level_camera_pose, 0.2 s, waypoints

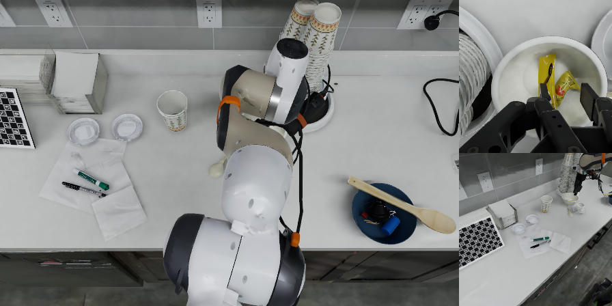R 124 975 587, -4 100 3, -68 -1 -73, 38. Camera 1075, 1 89 46, 100 -1 0
R531744397496600503432499427038

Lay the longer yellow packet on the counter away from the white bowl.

R532745399500600500436500423038
